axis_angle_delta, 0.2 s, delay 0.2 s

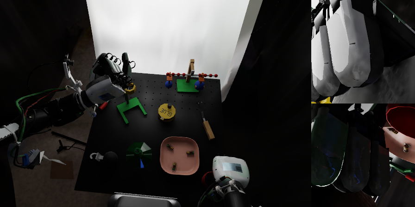R 280 -196 38, 14 48 -86, -96 28 -1, 53, tips 37 110 72, 39 33 78, 24 75 5, 40 72 -8, 55 71 -20. L 561 130 270, 98 -17 -13, -13 -95 30, 49, tips 17 -109 82, 17 -34 85, 14 -73 18, 31 -74 7, 48 -74 -3. Camera 138 -16 740, 51 3 -86, 7 -100 1

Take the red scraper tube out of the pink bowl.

right position: -0.1 0.0 -1.1; rotation: 0.08 0.88 0.47 0.1; gripper: 6.3
left position: 0.0 0.0 0.0; rotation: 0.15 -0.48 -0.87 0.1; gripper: 5.4; index: 0.0 -0.1 0.0
